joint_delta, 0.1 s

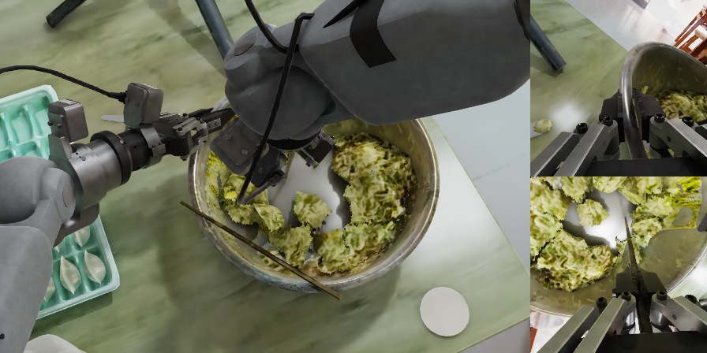R joints -133 -81 67 88 37 -32 -37, 534 -99 172, 29 -18 -94, 83 53 15, 6. L joints 20 -68 29 -48 -61 16 39, 627 -25 110, 35 -84 -41, -66 -53 53, 11. Camera 114 59 1065, 39 -11 -91, -26 -97 0

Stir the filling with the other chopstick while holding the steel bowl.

R502502516524513497500494 L500500500500500500500489
